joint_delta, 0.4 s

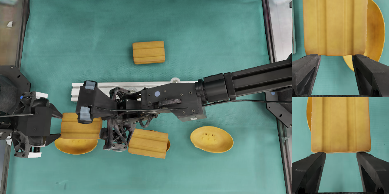R joints 8 28 -4 11 29 6, -97 116 118, -17 59 -79, 97 -3 -23, 38. L joints -35 -28 59 23 38 -49, -97 239 118, -1 -45 -89, -100 2 0, 38. Camera -130 0 681, 20 0 -98, 0 -100 -1

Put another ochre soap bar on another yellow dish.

R527525422406497623499 L418497508558499410499
